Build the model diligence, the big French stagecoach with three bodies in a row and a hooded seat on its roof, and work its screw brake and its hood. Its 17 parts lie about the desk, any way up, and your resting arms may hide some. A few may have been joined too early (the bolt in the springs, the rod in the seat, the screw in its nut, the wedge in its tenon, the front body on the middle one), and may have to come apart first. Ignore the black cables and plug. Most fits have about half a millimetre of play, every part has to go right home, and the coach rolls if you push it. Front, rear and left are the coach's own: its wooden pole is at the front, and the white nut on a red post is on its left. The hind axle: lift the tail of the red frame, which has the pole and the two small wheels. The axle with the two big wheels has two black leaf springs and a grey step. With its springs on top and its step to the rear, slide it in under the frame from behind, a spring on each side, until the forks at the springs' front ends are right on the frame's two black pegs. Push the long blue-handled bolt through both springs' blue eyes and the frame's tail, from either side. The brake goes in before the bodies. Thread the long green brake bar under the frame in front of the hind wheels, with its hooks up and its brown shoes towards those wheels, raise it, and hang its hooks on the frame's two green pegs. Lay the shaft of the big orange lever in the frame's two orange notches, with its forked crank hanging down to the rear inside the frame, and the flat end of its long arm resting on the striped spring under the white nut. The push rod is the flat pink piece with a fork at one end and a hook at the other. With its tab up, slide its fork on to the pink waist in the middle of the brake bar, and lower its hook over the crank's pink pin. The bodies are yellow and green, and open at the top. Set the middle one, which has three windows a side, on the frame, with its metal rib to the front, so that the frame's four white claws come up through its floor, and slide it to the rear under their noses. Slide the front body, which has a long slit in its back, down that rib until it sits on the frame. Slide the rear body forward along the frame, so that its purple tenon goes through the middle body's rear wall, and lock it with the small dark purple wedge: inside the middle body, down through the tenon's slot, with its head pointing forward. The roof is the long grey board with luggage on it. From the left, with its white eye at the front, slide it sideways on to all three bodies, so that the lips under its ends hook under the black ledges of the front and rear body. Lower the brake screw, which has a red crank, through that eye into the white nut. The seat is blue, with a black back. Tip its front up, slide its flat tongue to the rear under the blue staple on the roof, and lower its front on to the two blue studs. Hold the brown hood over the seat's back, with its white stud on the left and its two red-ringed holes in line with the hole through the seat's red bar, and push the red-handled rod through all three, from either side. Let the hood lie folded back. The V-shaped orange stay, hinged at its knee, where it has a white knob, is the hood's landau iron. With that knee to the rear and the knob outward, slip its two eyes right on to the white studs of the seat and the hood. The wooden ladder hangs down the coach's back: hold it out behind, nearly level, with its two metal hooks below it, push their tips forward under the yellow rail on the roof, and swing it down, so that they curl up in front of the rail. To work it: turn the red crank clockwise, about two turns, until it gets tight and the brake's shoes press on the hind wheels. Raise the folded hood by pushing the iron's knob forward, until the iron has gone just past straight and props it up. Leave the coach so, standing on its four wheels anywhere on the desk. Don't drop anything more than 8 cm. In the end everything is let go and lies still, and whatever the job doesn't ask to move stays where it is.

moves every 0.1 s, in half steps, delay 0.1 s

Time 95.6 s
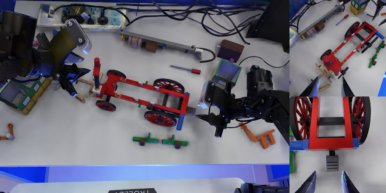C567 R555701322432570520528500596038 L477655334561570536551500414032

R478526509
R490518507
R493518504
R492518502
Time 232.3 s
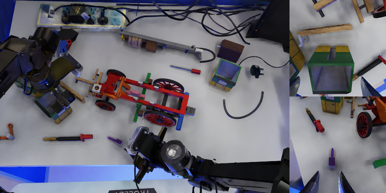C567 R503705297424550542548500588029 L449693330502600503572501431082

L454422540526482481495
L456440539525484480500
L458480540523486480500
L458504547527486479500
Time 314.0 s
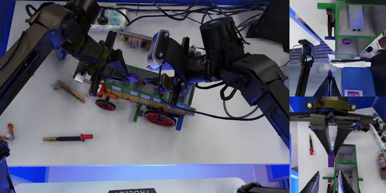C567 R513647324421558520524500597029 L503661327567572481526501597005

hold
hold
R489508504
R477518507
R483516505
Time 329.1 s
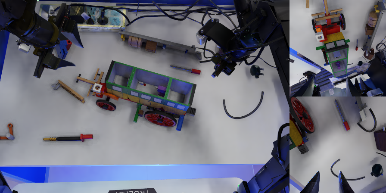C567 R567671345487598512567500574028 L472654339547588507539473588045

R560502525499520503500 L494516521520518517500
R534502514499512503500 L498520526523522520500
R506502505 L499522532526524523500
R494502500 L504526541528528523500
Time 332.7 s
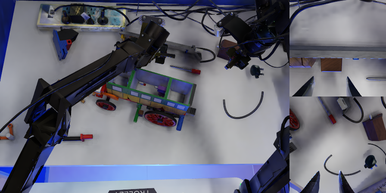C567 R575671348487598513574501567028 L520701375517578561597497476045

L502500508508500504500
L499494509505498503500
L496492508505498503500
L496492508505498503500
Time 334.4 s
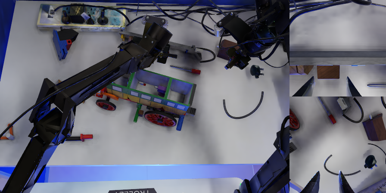C567 R575671348487598513574501567028 L521704379516576563597500476045

L502522518
L504512511
L504512507
L505512509
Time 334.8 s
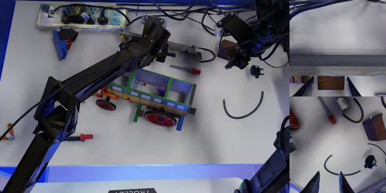C567 R575671348487598513574501567028 L521707381515576563597501476045

L506516511
L504518511
L503516510
L502512508
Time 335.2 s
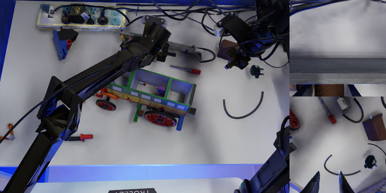C567 R575671348487598513574501567028 L522709383515576563597501476045

L501506504
L503506501
L502506499
L500506500
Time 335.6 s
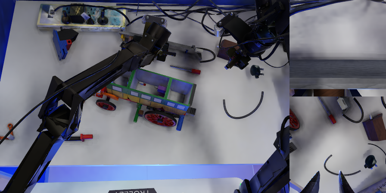C567 R575671348487598513574501567028 L522709383515576564597500476045

L502506499
L500506500
hold
hold
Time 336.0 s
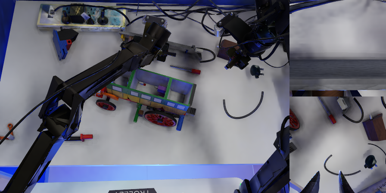C567 R575671348487598513574501567028 L522710383516576563597500476045

hold
L499500498498500501460
L499500498498500501460
L500500500498500501465
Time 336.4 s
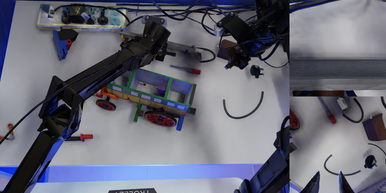C567 R575671348487598513574501567028 L522710383516576563597500476036

L500500500500500500465
L500500500500500500465
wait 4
R491516486507492510510 L499470498
R481532472515484520510 L499440498
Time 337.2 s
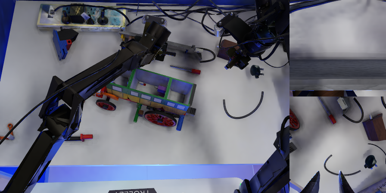C567 R574673347485598513573502568032 L522710383515577562597500476036

R476534470521480527506 L506426505510506505490
R474532477524478530500 L516418512521512506490
R474532479524478530500 L521418512529518514490
R474532477524478530500 L521414514535522516490
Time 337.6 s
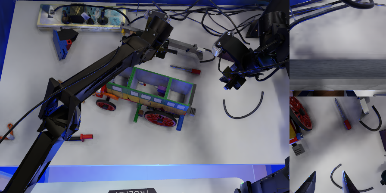C567 R570682339465592520564507577038 L523702383515575564595508468036

R471532475526478530500 L522408518539522517490
R471532475524476530500 L520408517540522519490
R473530475525476532500 L517408514540520521490
R473530473525478532500 L518406511540518521490
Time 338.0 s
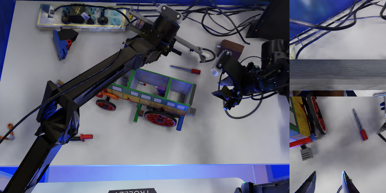C567 R565690332445580525552509585038 L527691384517565574586528457036

R473530473527478531500 L518402509540516521490
R473530473526476530500 L516398505540516521490
R473528473526476530500 L513398502539514523490
R473528473525478532500 L513398500539512523490
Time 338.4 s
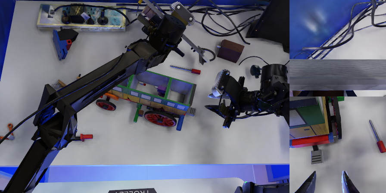C567 R561697326428564526538505592038 L530679384518552583573550453036

R473528475522480529500 L511398494539512525490
R473526479520482525500 L510398491539510525490
R465522494515490514500 L507396487538508526490
R459520509509496508500 L503394484538506526490
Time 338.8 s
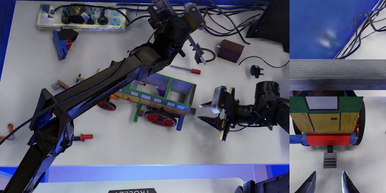C567 R556704321417551524528501596038 L532667382517539590556572458036

R455518518 L500396481538504526490
R458520520 L498396480536504527490
R475512514 L496400474534502529490
R492504509 L495400470534500529490
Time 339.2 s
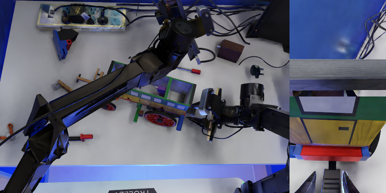C567 R548708324416549524527499596038 L533655377515526595536588470036

L491402465532498530490
L491406463530498530490
L487408460529496531490
L484412457529496531490
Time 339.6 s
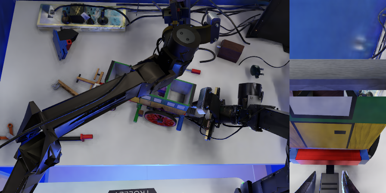C567 R548708324416549525528499596038 L533643371512514598513598484036

L481418454525496532490
L481422452523494533490
L479428448521494533490
L479434446519494534490
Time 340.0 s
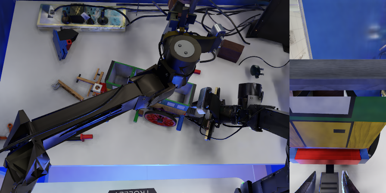C567 R548708324416549525528500596038 L531634362508505599487599496036

L479442446517494534490
L477448446515494535490
L476456445513496536490
L478462444511496536490
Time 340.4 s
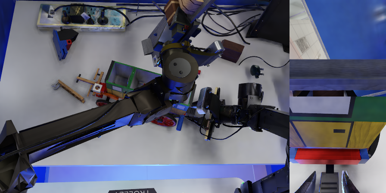C567 R548708324416549525528500596038 L528629352506500600460592502036

L478470444509498535490
L481478445507498536490
L481486447505500536490
L481492447503502537490
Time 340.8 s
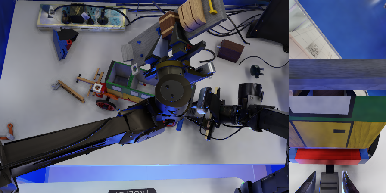C567 R548708324416549525528500596038 L525629341506500600436577504036

L484500448503504537490
L484506448503506535490
L486516450501508535490
L489520451499508536490
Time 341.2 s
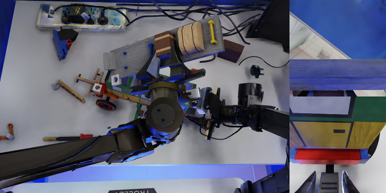C567 R548708324416549525528500596038 L522633331510502599418557507036

L489530453499510536490
L489540453499512538490
L490546455497514537490
L491546457496514533490
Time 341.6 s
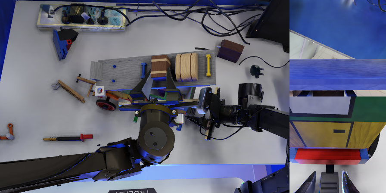C567 R548708324416549525528500596038 L520643322516508598406533512036

L495526472498510520490
L494532473498510520490
L490542468496512522490
L490538469496510520490
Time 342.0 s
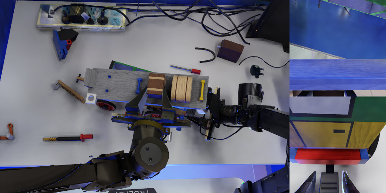C567 R548708324416549525528500596038 L518652316522515596403517519036

L489540472493512519490
L487544471493512519490
L487546473493510519490
L493542483495508512490
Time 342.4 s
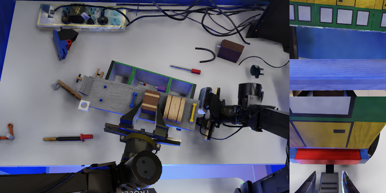C567 R548708324416549525528500596038 L516663310527524593404502527036

L494532494497504505490
L496524499499502503490
L498508501
L502506506
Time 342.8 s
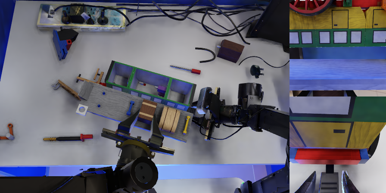C567 R548708324416549525528500596038 L515669309528528592405497530036

L504504511
L504506513
L504504511
L503502510
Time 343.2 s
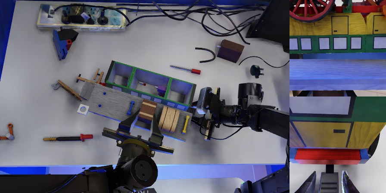C567 R548708324416549525528500596038 L515672311528528592405498530036

L503502510
L503500510
L504496507
L504492505
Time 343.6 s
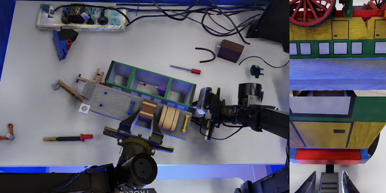C567 R548708324416549525528500596038 L515674312528528592405498530036

L501490504
L501490502
L501490502
L501490502
L501492502
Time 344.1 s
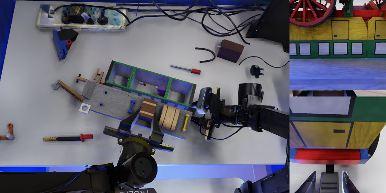C567 R548708324416549525528500596038 L515674312528527592405499530036

L499494503
L499494503
L499496503
hold
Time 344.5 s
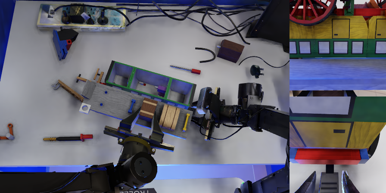C567 R548708324416549525528500596038 L515673312528526592404499529036

hold
R500500500500500500462
R500500500500500500462
R500500500500500500477
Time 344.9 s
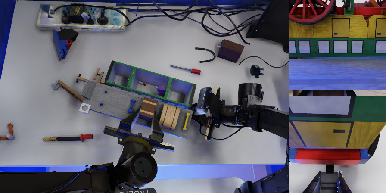C567 R548708324416549525528499596022 L515673312528526592404499529036

R500500500500500500479
R500500500500500500479
R500500500500500500479
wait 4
L501500502498500501490
L499498504494500502490
L500500508
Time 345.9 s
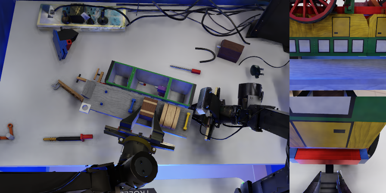C567 R548708324416549525528499596022 L516672313527527592404499529036

L503502510
L505502509
L507504508
L507504510
